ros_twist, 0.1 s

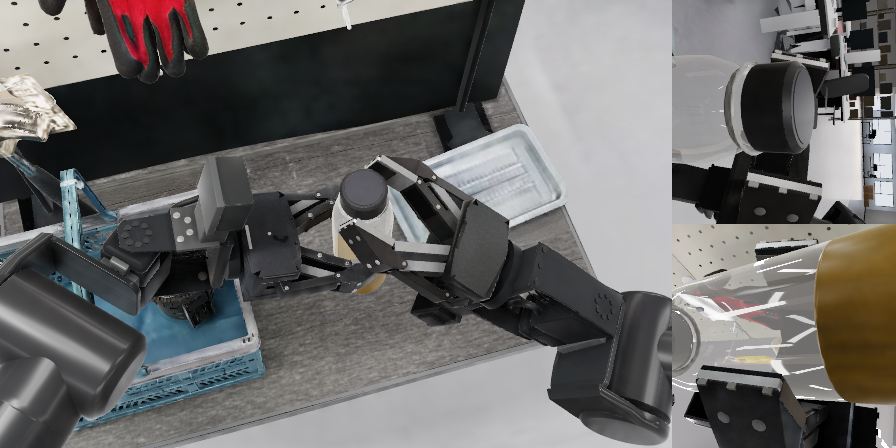R 415 -43 381, 52 72 46, -81 58 1, 55. L 423 -48 290, -4 -97 -24, -100 5 -2, 54. Camera 149 59 921, 42 -12 -90, -27 -96 0

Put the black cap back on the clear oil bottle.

right_twist: {linear: {x: 0.008, y: -0.013, z: 0.003}, angular: {x: -0.03, y: 0.01, z: 1.19}}
right_gripper: {position: 0.056}
left_twist: {linear: {x: 0.000, y: 0.000, z: 0.000}, angular: {x: 0.00, y: 0.00, z: 0.00}}
left_gripper: {position: 0.012}
